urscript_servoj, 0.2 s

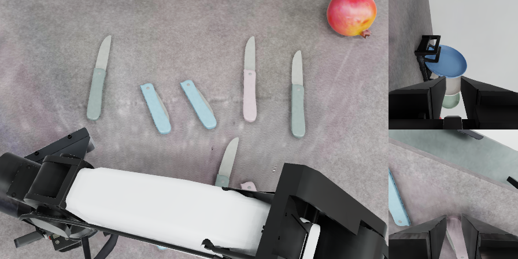R joints 69 127 96 -53 7 47, 177 113 22, 16 6 -99, -37 93 -1, 19. L joints 17 97 14 82 38 90, 364 296 140, 93 -37 -2, 3 1 100, 19. Camera 2 -15 723, 41 -2 -91, -1 -100 2
servoj([1.2054, 2.2251, 1.6833, -0.9202, 0.1178, 0.8213]) # right
rq_move(202) # right
servoj([0.2900, 1.6852, 0.2497, 1.4260, 0.6678, 1.5779]) # left
rq_move(204) # left

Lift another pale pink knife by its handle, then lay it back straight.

servoj([1.1830, 2.1523, 1.6253, -0.9088, 0.1000, 0.6243]) # right
rq_move(255) # right
rq_move(207) # left
